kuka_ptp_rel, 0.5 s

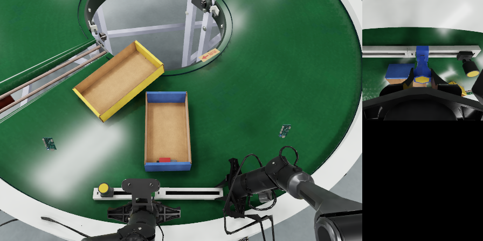R joints 4 93 -33 52 45 55, 215 -158 18, 1 55 -84, 100 -1 0, 30. L joints -79 87 -54 37 60 -96, 170 47 108, 55 -1 -83, 2 100 0, 26. Camera -2 2 850, 48 -6 -88, -2 -100 5

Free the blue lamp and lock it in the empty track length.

R: GRIP(0.0)
L: PTP_REL {A1 -1.76, A2 8.75, A3 -11.56, A4 -0.91, A5 2.24, A6 0.53}
L: GRIP(0.0)
